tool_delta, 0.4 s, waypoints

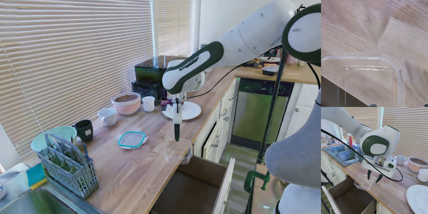R 50 500 667, -3 96 -27, 5 27 96, 52. Camera 813, -3 46 89, 100 5 0

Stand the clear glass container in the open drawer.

R497499533499498501501
